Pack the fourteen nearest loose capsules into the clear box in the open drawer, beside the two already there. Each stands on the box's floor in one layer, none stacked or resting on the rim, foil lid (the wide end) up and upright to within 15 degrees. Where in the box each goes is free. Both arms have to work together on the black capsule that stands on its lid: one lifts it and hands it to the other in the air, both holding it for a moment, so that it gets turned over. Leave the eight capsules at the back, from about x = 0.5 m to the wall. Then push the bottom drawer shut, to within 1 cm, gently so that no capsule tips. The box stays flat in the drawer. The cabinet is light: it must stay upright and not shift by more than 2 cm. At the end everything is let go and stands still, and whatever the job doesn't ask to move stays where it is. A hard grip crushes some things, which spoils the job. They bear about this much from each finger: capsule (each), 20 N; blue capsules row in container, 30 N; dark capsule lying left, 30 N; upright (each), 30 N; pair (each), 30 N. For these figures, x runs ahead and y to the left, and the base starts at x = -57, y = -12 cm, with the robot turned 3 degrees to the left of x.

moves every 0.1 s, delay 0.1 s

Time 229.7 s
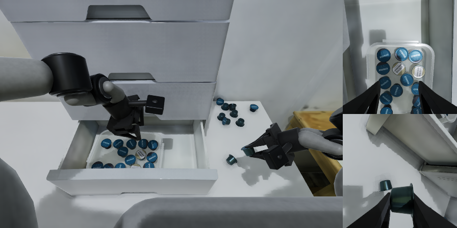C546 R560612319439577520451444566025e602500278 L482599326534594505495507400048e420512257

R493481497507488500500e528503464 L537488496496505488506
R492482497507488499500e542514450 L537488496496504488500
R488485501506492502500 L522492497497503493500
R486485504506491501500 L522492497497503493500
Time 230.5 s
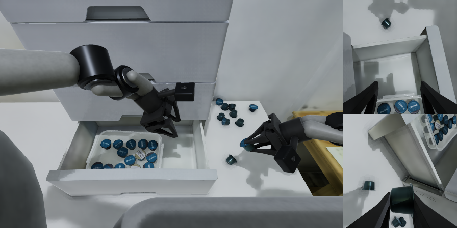C546 R555597319436575516436436543025e616500261 L509586324558581491483501401053e422512269

R485490501506490499500 L528490499497503490500
R482487502507488498500e513519491 L536487498497504488500
R486490502505492500500 L522492498498502493500
R488491502504493500500 L521494499498502493500
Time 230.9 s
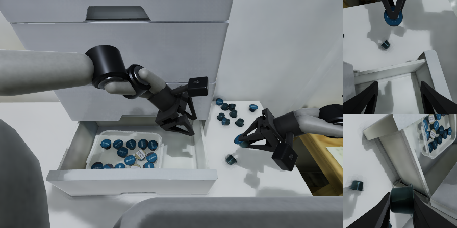C546 R551594319435575514431434531025e620505259 L520583323567573486479501402053e423516275

R489491501505492499500 L527494499497502492500
R489491502505492499500 L531493497497503491500
R491493502504494499500 L526496496498503493500
R494495501502496499500 L519499499498501495500
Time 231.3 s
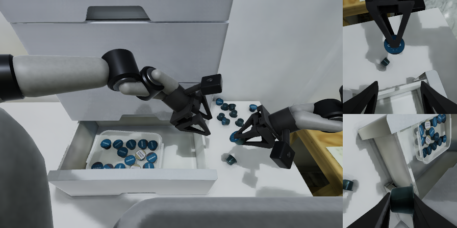C546 R547592320434574512429433523025e621508259 L530581322574565482476500403053e426520280

R496497500502496499500 L516500499498501496500
R496497500502497500500 L514499499499501497500
R497498500 L508498501
R498498500e504508496 L505500501
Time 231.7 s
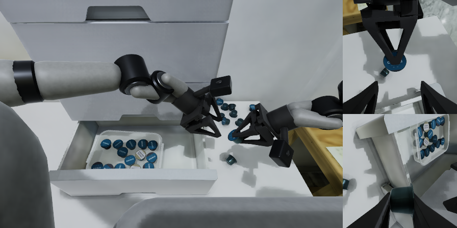C546 R547591320434574511428433520025e622509259 L535582321576562480474500403053e427523284

R498498500e504509496 L504502502
R498496502 L506503500
R500497503 L505503499
L503503500
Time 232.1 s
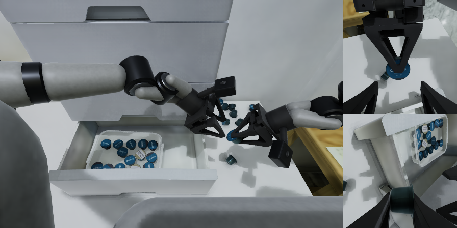C546 R545591319433574511428433519025e623511258 L538582321577561480474501403053e428525285

L502504500
L502504500
L501503500
Re502504497 L499502501
